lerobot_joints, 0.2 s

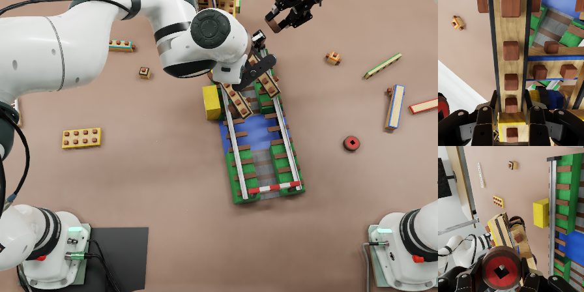R joints 8 26 11 -90 54 96 -11, 532 -123 328, -42 76 -50, -1 -55 -83, 52. L joints -38 18 -17 -107 36 150 68, 465 -54 277, 46 -27 -84, -41 78 -47, 32. Camera -93 19 1035, 35 1 -94, 0 -100 -1
{"right_j1.pos": 7.8, "right_j2.pos": 26.0, "right_j3.pos": 11.1, "right_j4.pos": -89.6, "right_j5.pos": 54.4, "right_j6.pos": 95.6, "right_j7.pos": -10.6, "right_grip.pos": 58, "left_j1.pos": -38.3, "left_j2.pos": 17.8, "left_j3.pos": -16.9, "left_j4.pos": -106.8, "left_j5.pos": 35.7, "left_j6.pos": 149.6, "left_j7.pos": 68.1, "left_grip.pos": 36}

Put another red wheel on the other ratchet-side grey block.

{"right_j1.pos": 7.1, "right_j2.pos": 29.0, "right_j3.pos": 10.9, "right_j4.pos": -88.2, "right_j5.pos": 53.6, "right_j6.pos": 96.3, "right_j7.pos": -10.0, "right_grip.pos": 13, "left_j1.pos": -38.3, "left_j2.pos": 17.8, "left_j3.pos": -16.9, "left_j4.pos": -106.8, "left_j5.pos": 35.7, "left_j6.pos": 149.6, "left_j7.pos": 68.1, "left_grip.pos": 0}
